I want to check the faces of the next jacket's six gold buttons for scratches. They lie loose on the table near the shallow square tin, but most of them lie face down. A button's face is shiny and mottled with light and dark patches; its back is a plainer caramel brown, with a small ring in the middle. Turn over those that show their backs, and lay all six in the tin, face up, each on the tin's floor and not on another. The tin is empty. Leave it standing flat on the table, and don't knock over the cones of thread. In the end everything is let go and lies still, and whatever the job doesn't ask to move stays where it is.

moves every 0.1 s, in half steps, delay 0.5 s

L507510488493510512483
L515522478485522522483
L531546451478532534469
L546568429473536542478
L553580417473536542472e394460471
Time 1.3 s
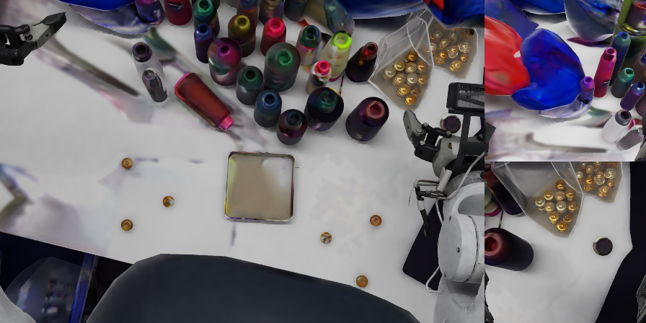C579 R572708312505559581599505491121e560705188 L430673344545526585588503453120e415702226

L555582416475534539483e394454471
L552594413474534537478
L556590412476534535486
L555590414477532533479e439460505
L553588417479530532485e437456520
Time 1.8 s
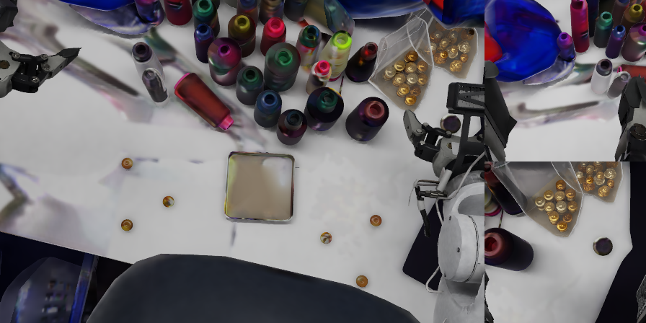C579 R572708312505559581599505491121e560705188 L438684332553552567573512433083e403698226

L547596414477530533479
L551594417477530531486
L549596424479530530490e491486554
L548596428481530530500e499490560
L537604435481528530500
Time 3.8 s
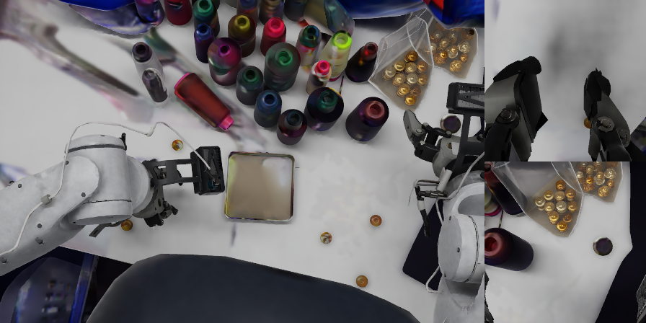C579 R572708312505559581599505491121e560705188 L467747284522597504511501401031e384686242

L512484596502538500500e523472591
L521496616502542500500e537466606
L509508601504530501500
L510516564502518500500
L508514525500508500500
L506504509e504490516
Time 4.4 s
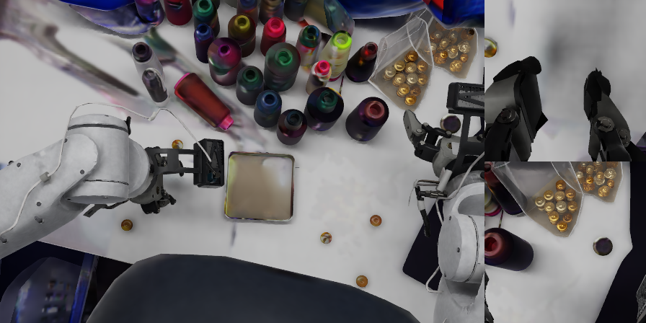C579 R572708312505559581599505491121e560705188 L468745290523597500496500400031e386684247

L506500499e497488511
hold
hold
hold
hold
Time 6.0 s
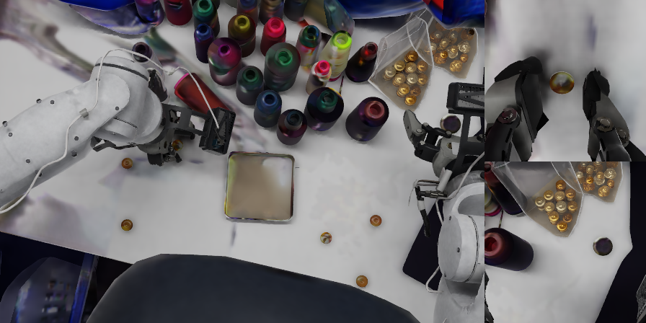C579 R572708312505559581599505491121e560705188 L469757307523597496476501403028e392679264

L496504499500500500495
L496504499499500502495
L496504499499500502495
L498504499500500502495
L500504498500500500495
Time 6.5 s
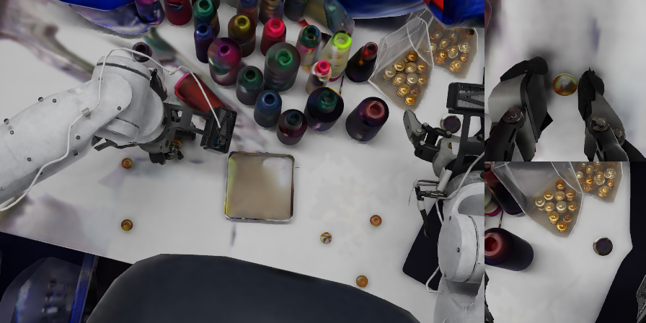C579 R572708312505559581599505491121e560705188 L470757307523597496476502403021e392678265

L500504498500500500508
L499504496
L499504496
L499504496
L499504496
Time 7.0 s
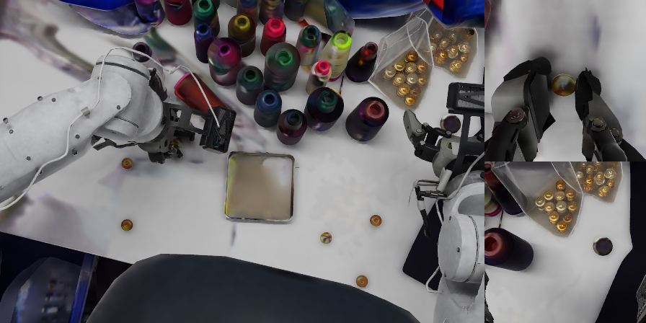C579 R572708312505559581599505491121e560705188 L469757307522597496477502403018e392678265

L499504496
L499504496
L499504496
L514480488
L528454481500498498500
L571444464500496494500
L597448451500492494500e534504520
L624462434500492492500e553514522
L622474434500494492500
L623488430500494490500
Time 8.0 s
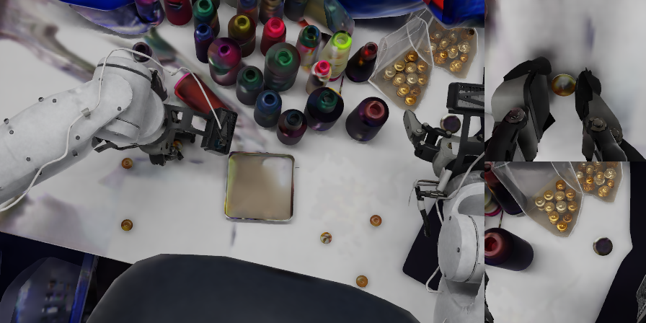C579 R572708312505559581599505491121e560705188 L471755305522597496477501403018e393678265

L623496430500492492500
L592508440499494494500
L562514460499496494500e537504507
L527510483e513494511
L511500495
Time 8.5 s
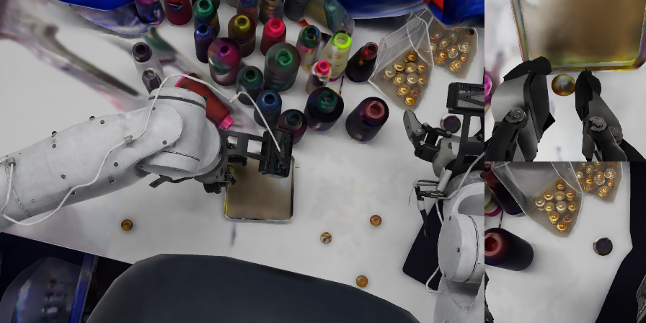C579 R572708312505559581599505491121e560705188 L495746293527596498486502401018e402681268

L506496500
L506496500
L506496500
L506496500
L506496499
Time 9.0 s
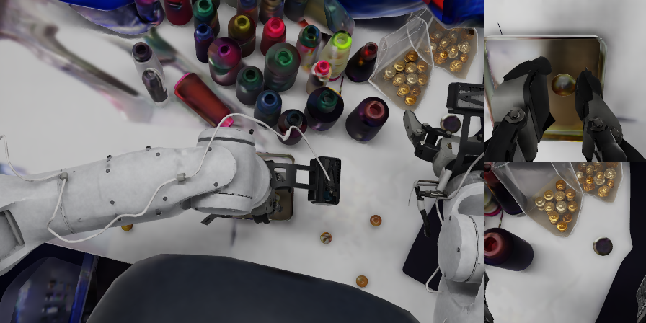C579 R572708312505559581599505491121e560705188 L511748283530595499491502400018e413685268

hold
hold
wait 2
L498512499
L495526497
L493542496
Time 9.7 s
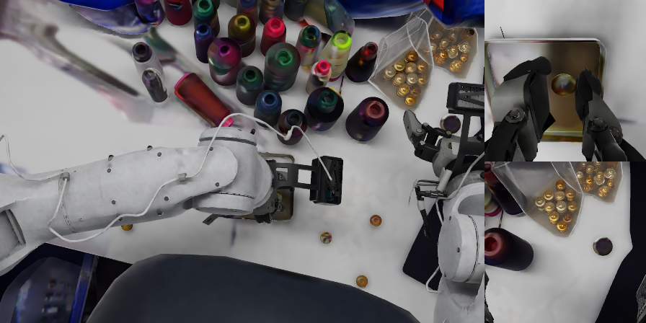C579 R572708312505559581599505491121e560705188 L511748283531595499491502400018e414685268

L493548496
L495536495e500498502
L497520495e500494506
L497508503498500500514
L495504505498500500510
L495502503500500502506
L495502503
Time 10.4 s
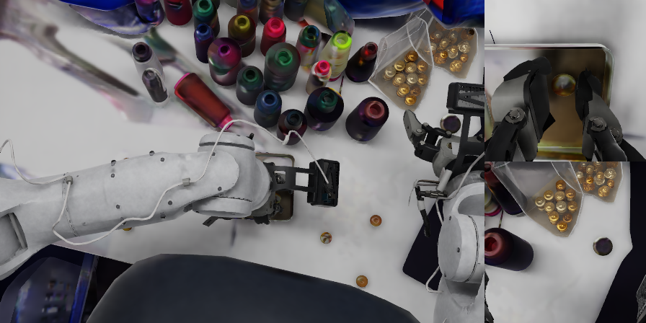C579 R572708312505559581599505491121e560705188 L511754283531595500491503400018e414686267

L495502503
L497502503
R485502473498490499479 L480476501
R470504446496482499479 L462450497
R450518422491474498463 L423444497501486496500
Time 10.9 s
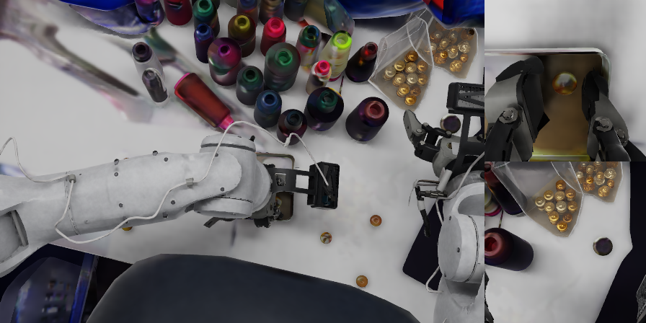C579 R572708312505559581599505491121e560705187 L512756282531595498491501400028e414685268

R430532410491468496474 L391452492502472493500
R416544410491466496464 L368474482502462493500
R413550415489466497477 L369484477502460491500
R406556420489464499466 L364496474500456492500
R405558425489464499477 L362502477502454491500
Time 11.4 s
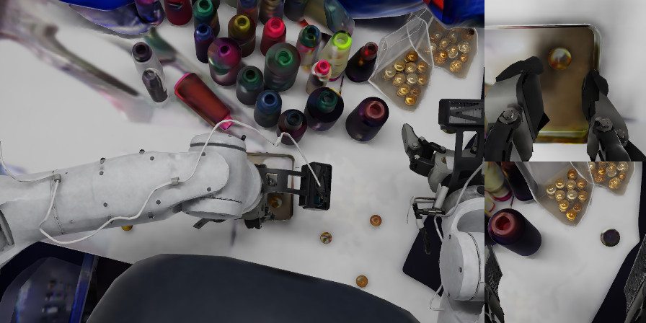C579 R567709306498560580600504500097e561704181 L506750282531595499492502400028e407683267

R404564431489464497482 L362512475502452491500
R403568436489462497493 L360520475500448494500
R427558456489470499500 L395524477499460496500
R451546477492478500500 L430526483500474498500
R478522495498490499500 L468516489500486498500
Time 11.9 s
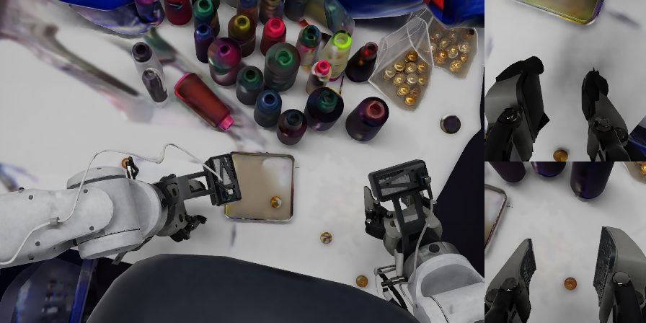C579 R545719286476566571595502530043e562697162 L475744279538592514528503404028e376671253

R494506500 L484510492
L495504495
L495502497
L495502497
L497502497
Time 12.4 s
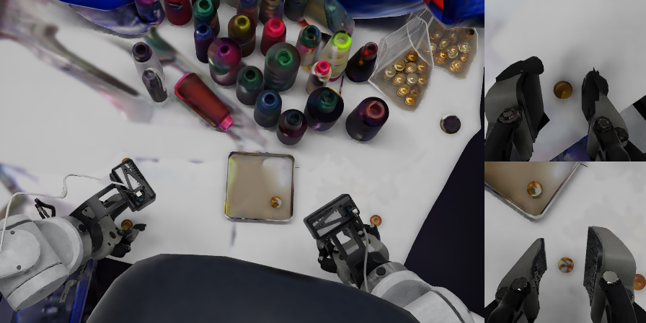C579 R527733275461572558585504552030e565693158 L452748276537588529559502419028e360651241

hold
hold
hold
hold
L495512497
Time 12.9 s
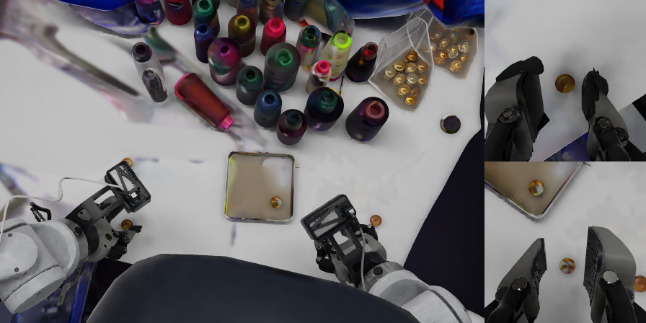C579 R527733275461572558585503553030e565693158 L450749276536589529560502420028e360651240

L490526494
L492534494
L501536496
L505524497
L505514497
L506506499500502500495
L506502499500502500495
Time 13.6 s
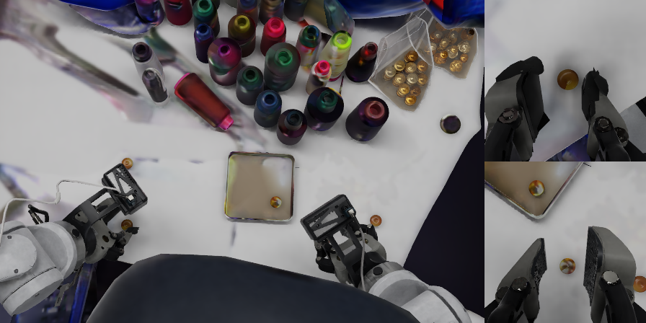C579 R527733275461572558585503553030e565693158 L448752275535589529560502420028e360651240

L506500500500500500495
L506500500500500498495
L508500500500500498495
L506500500500500498495
L504500501500500500495
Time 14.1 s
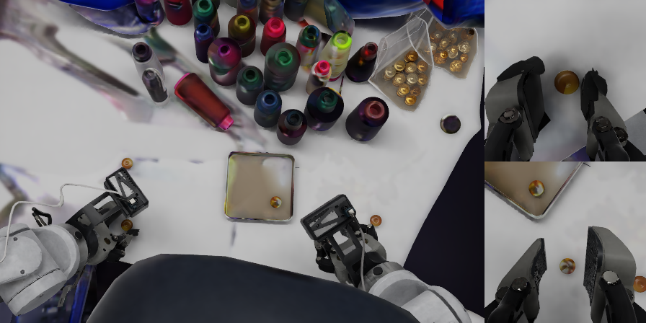C579 R527733275461572558585503553030e565693158 L448756274535589529560503420025e361654239

L504500501500500500495
L504500499500500500495
L502500500500500500495
L502500500500500500508
R494492501508492506500 L509470502494498491500
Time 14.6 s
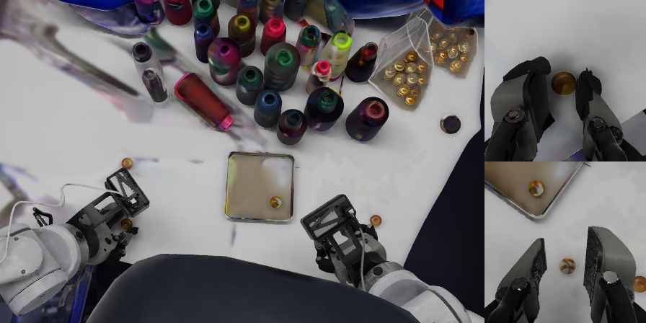C579 R527733275461572558585503553030e565693158 L448756274535589529560502420018e361654239

R486484501518484514500 L514440505490496484500
R472486497523478519500 L526424520481492466500
R457488494526474522500 L540426521470488448500
R445492495529472524500 L541436531467486444500
R439494497529472526500 L540450529466486445500
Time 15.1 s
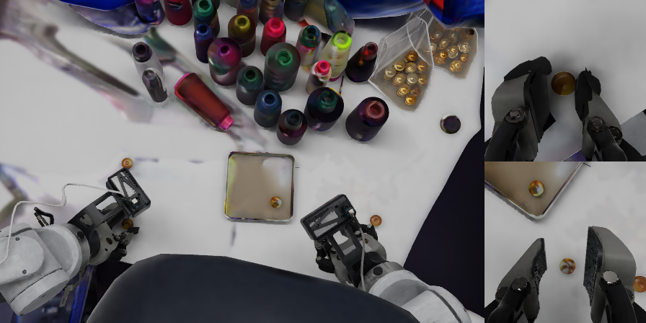C579 R526732276460571558584503554030e566693158 L449756274536589527560500420017e361653240

R430494499529470526500 L545460530465484443500
R428494501529470526500 L550464527465484443500
R425494504529470526500 L553470522465484443500
R423494505531470525500e518528572 L555474521465484441500e529592484
R420494510531470525500e513532585 L555482513463486441500e540602480
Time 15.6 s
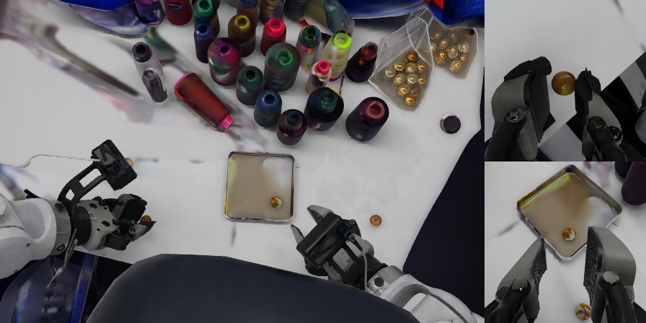C579 R515726275435544562570502572030e570691158 L461739274569572509557455431017e359645241

R420498510531470523500 L554486511463484441500
R439498513521480517500 L541494506473488457500
R458498513513488511500 L530502497481494474500
R480498509505494505500 L515502500491498488500
R493500506e505502513 L506502500
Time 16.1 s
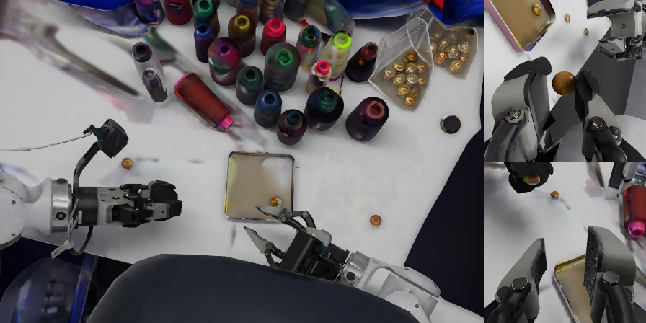C579 R496722275413509549548493587030e572697170 L476728279596528503527412461017e363660240

hold
R500504500
hold
hold
hold
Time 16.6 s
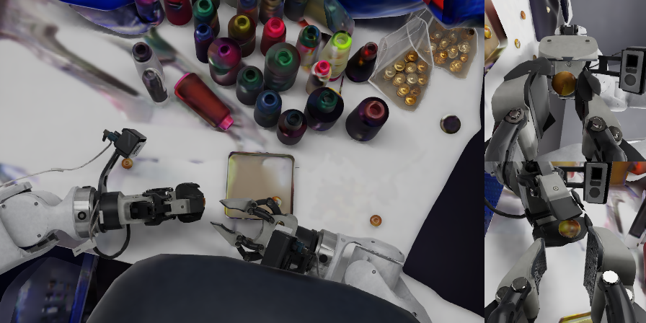C579 R486722276407493537537485592030e570702183 L484726279600501507503402479017e371674237

hold
R488500509
R476496518
R475492517
R480494509
R486498503500500500495
R490498502500500500495
R496498501500500500484e508498506
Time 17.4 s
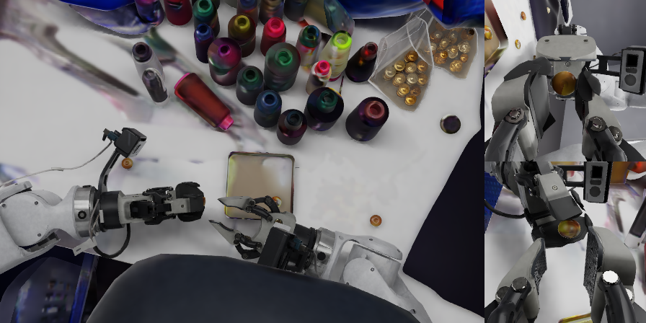C579 R484722278407494537537485592030e570702185 L484726280600501507503402479017e371674237

R498498500500500500484e510498506
R500500500502500500487
R500500502502500500489
R500500502500500500493
R500500502500500500493
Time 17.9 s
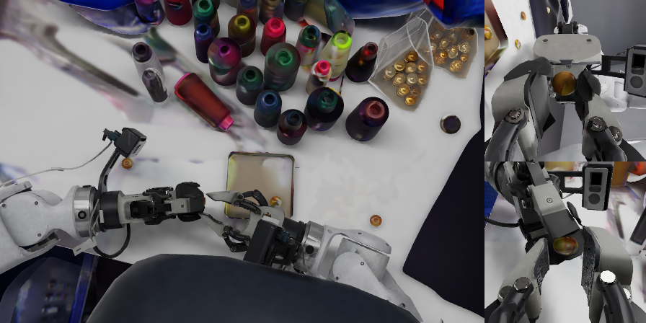C579 R481721279407493537538486592024e568703187 L484726280600501507503402479017e371674237

R500500502500500500493
hold
hold
hold
L500500498500500500517
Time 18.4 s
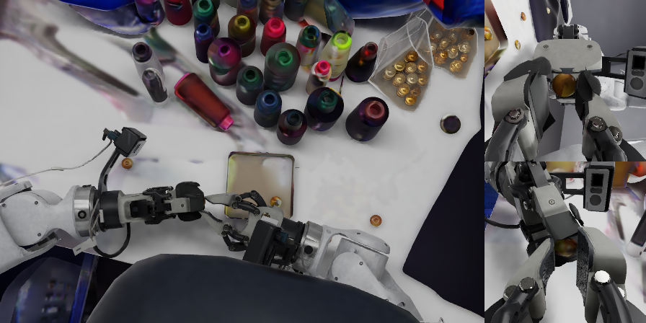C579 R480721279407493537537486592017e569703187 L484726280600501507502402479017e371674237

L498500499500500500517
R519504495498500490490 L470502512506500507512
R539510490493498479490 L443504527510502514500
R546518493485496458490 L424512542524506537500
R539522499479494441490e551478506 L423516548537510557500
R532514504480492437490e545482532 L430512550542514562500e463422509
R524516504482488435490 L439512546542514562500e472434505
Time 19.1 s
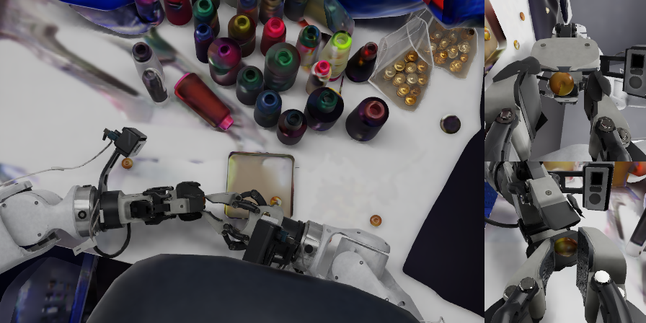C579 R481722280407494537537485592017e570703187 L483726280600501507503402478033e371673238

R516516508482488435490 L446518540542512560500
R513516511480490435490e505496604 L449520533540514560500
R512518514479488431490e500490630 L455524534540514560500
R514522515478488429490e482484643 L458524537542514560500
R509526518479488431490 L464530530540514560500
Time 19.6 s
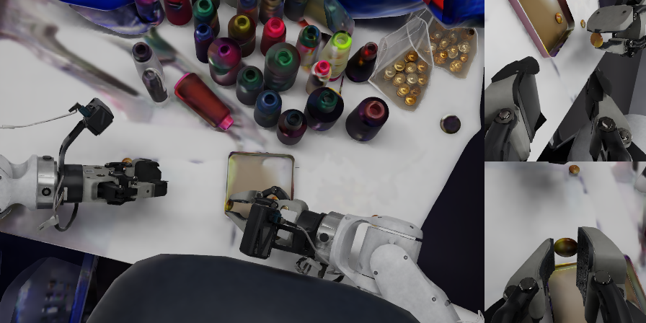C579 R490729280414542530527488595017e578699190 L466732288591540503537420453034e363659240

R506530517479488433490 L469538524540514560500
R499528513487492456490e485444621 L493534512526510539500
R505528513495492470490 L505532503513506519500
R503518505499496486490 L501520504506502507500
R498504500e500490515 L500508502
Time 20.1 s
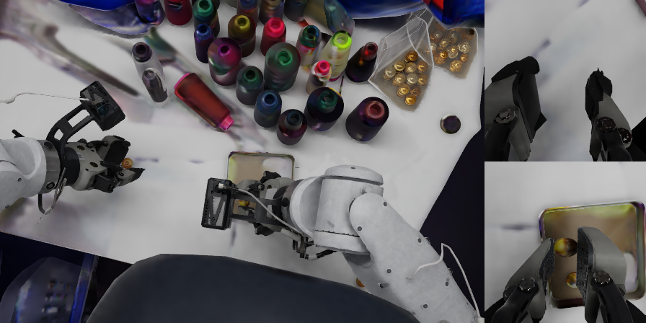C579 R493738283453588510515497599017e577697214 L452741297556581517561473426034e361651242

Re504492507
hold
hold
R498502499
hold
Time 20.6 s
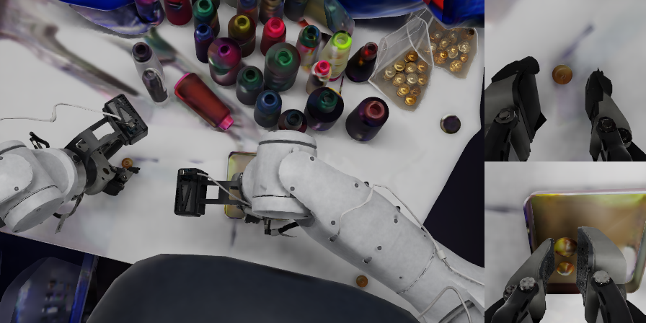C579 R494744285481598500510502599017e572690236 L449749300535589528560502420034e363658244

hold
hold
hold
R502514501498500500508 L500512502
R503526503 L500524502
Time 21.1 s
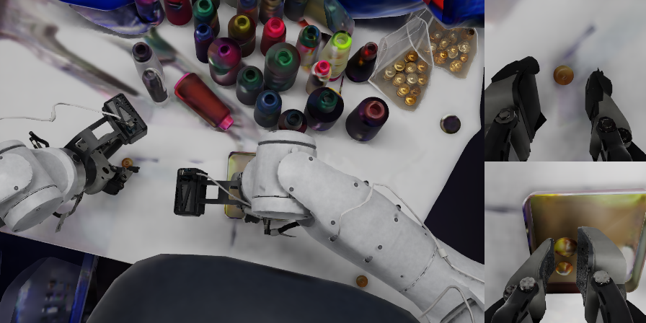C579 R493744285481598500510502599017e572689237 L449749300536589529560502420034e364658244

R502538501e509486512 L500534500500500502495
R500542498e510482516 L500536498500500502495
R507528502 L500526498498500500495
R505516503 L499516496498500500495
R501504504502500500514e505486513 L500506498500500500495
R502504501501500498510e505486513 L500502498500500500495
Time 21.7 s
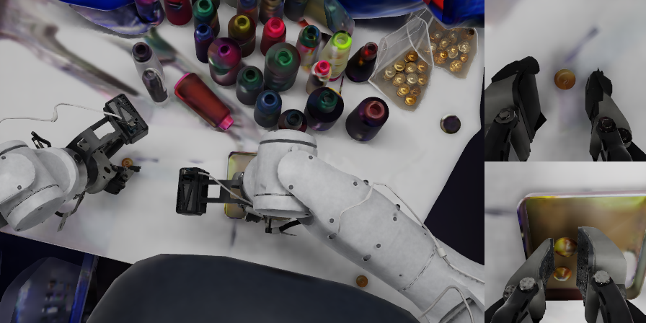C579 R493748285480598499510503599017e572689236 L449752301536589529560502420033e364659244

R504500501500500498506 L498502499500500500495
L498502499500500500495
L497502497498500500495
L498502499500500500495
L498502500500500500495
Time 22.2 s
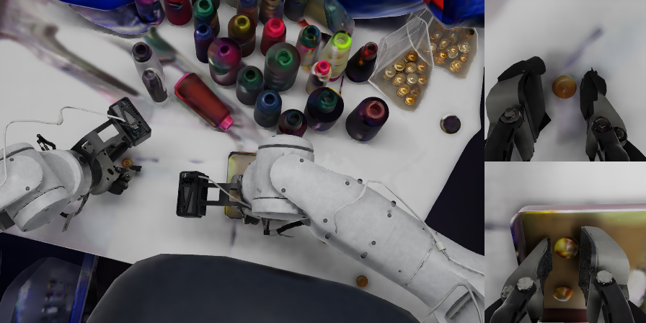C579 R493753285480598500510502600024e574686239 L449756301535589529560502420025e366662244

L498500500500500500495
L498500500500500502495
L498500500500500502495
R500468498 L505472497494498493508
R499436494500500502500 L514442490490496484500
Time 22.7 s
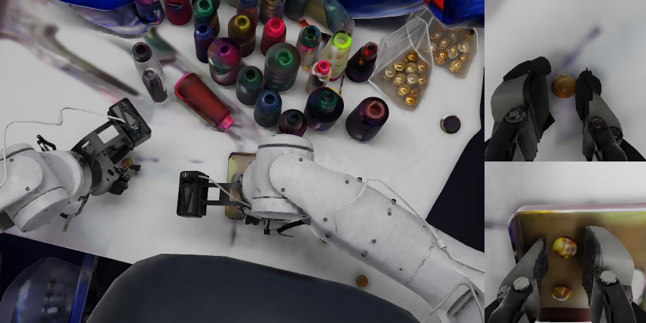C579 R493753285480598499510502600027e574685240 L449756301536589529560502420018e365662244

R488416495515504533500 L530424486481492464500
R487416489524508562500e608480421 L543426475468490446500
R495438479524508570500e611484390 L543440473465486443500
R494450477525508568500 L543452473466486445500
R491464473523508568500 L549462467463486443500
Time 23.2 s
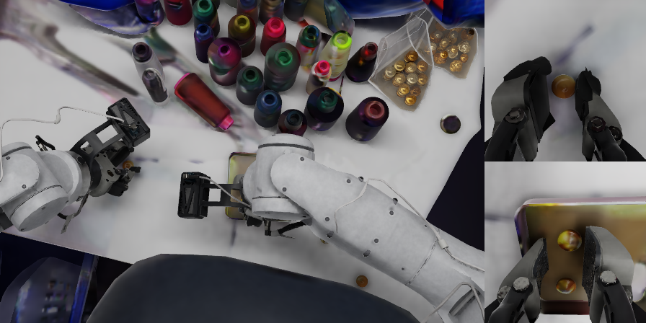C579 R494750284481598498510504599027e577684238 L450753299538589526561497421017e365661244

R489470472521508569500 L552466468463486441500e511542477
R487478474521508567500 L557472463460486440500e519562470
R486484479521508567500 L557476463461484442500
R482488484521508567500 L557482465461486442500
R478490487521508567500 L559484465460486440500
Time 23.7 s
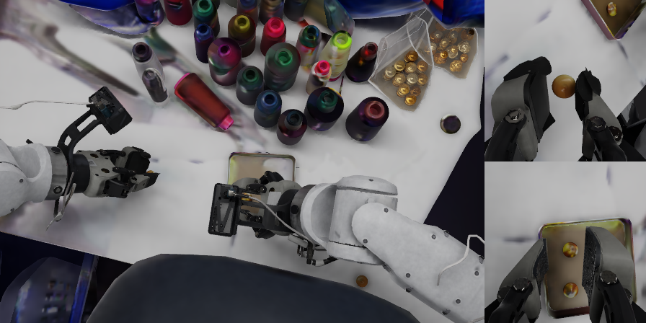C579 R491731282434572520518490598027e595681219 L463736291576565508554446436018e362655241

R471496491515504550500 L547496472470490456500
R473502499508504531500e450546496 L534502479481494472500
R483496504504502516500e470526495 L518500491491496488500
R493498504501502506500 L509500494e509512487
R499496502 L503500497e504506491
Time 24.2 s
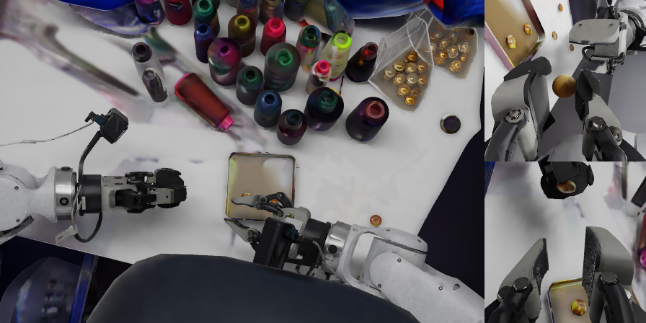C579 R489722277407514535533484593027e598684202 L478726283598518504518407467018e367668235

R498494500 L504498499
R498492500 L504498499
R498492500 L504496499
R498494500 L504498499
hold
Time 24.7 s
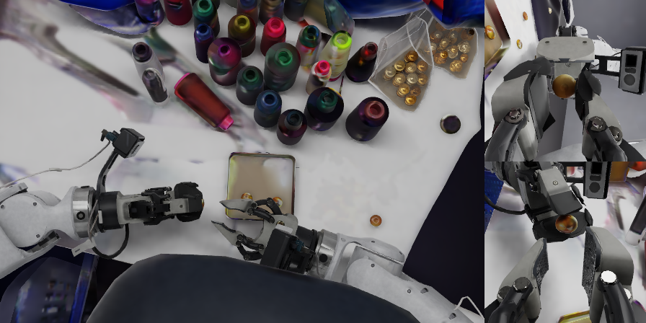C579 R486723276407494537537486592027e590691201 L483726280600502508503402479018e372677232

hold
hold
hold
hold
R487498505
